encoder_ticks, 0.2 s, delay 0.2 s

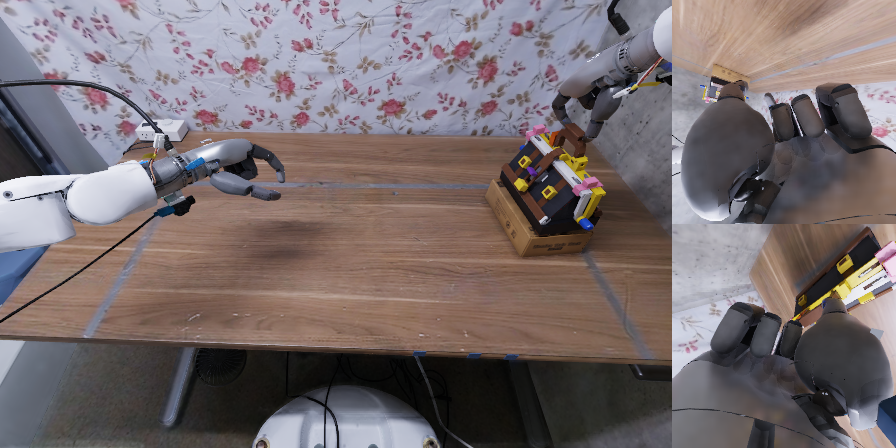R joints -14 -69 -28 -94 -38 23 56, 619 -436 265, 3 -41 -91, -99 -10 2, 42, tips -43 -136 237, -44 -191 238, -13 -138 139, 5 -143 129, 24 -149 124. L joints 15 81 69 -109 -8 -15 8, 527 139 199, 0 -67 -74, 100 -6 5, 31, tips -57 147 225, -55 186 225, -25 148 130, -6 153 123, 13 163 111. Camera 39 18 617, 69 2 -73, 1 -100 -1
1893,1260,1731,984,1614,2308,2687,42,-43,-136,237,-44,-191,238,-13,-138,139,5,-143,129,24,-149,124,2213,2967,2832,804,1955,1875,2143,31,-57,147,225,-55,186,225,-25,148,130,-6,153,123,13,163,111

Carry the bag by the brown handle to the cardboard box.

1866,1268,1753,986,1596,2312,2681,0,-43,-136,237,-43,-191,238,-13,-139,139,5,-144,129,24,-149,124,2213,2967,2832,804,1955,1875,2143,34,-57,147,225,-55,186,225,-25,148,130,-6,153,123,13,163,111
